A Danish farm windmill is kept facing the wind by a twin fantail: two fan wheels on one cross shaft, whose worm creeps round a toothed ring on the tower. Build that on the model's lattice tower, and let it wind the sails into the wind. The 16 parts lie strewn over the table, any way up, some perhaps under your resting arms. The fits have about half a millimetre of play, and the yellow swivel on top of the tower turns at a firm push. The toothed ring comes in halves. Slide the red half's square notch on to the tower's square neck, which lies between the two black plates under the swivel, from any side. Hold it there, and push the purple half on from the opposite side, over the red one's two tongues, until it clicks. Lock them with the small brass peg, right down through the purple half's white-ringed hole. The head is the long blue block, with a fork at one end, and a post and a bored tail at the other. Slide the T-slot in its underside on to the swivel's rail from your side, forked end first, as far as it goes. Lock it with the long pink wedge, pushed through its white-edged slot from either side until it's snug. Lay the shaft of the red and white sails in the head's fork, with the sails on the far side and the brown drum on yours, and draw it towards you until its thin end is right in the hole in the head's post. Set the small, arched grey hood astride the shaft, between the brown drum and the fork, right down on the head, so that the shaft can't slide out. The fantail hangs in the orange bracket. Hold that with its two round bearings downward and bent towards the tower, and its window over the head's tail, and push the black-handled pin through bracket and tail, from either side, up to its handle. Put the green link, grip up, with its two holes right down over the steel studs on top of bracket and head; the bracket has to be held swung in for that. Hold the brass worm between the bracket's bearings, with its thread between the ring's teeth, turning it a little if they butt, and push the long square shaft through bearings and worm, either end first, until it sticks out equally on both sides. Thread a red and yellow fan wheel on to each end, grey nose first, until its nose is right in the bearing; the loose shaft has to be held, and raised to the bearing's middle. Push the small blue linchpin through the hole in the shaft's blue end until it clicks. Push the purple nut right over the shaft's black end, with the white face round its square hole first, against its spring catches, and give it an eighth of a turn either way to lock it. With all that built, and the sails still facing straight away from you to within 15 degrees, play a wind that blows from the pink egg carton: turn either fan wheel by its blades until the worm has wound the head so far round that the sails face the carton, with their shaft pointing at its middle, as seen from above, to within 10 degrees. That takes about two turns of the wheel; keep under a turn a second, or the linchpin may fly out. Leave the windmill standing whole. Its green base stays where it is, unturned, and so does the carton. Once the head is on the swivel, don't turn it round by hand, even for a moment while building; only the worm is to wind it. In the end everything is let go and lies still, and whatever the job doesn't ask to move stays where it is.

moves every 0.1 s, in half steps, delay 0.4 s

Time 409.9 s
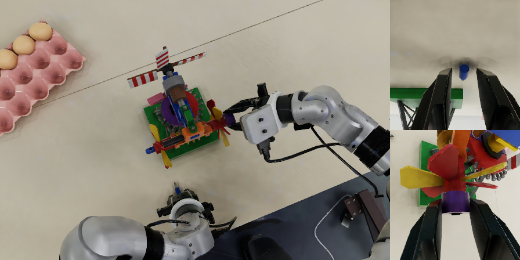C574 R512682310421561504466451580024e579649273 L490707278481586546407499462023e464642252

L499500502500500500493
L500500500500500500493
hold
hold
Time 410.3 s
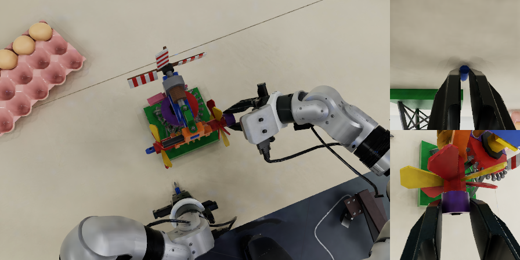C574 R512682310421561504466451580024e579649273 L490707278481587546407499462008e464641252

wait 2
L500474500
L500448500
L500428494494488489493
L503426486489478479493
L505438482485472471493
L508448484484472468493
L505458491484470468493
L503460497487470467493
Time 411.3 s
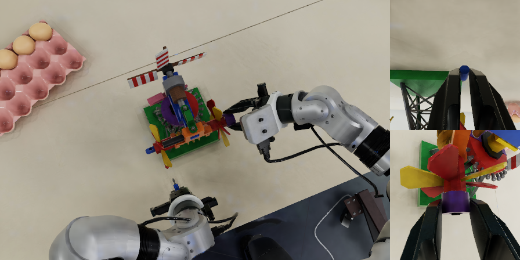C574 R512682310421561504466451580024e579649273 L489698278482588544409502459008e461636251

L504464501489470468493
L500466504489470468493
L500470506487470467493
L497470507487468467493
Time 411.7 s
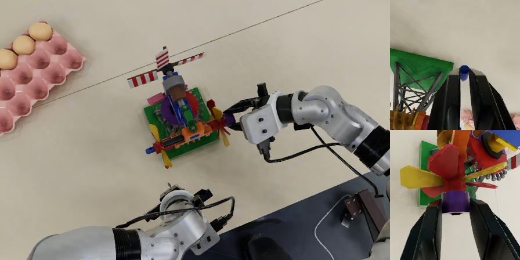C574 R512682310421561504466451580024e579649273 L489689276490594533420512442008e455630246

L498470510487468467493
L498470512489468468493
L497470514489468468493
L497470514489466468493
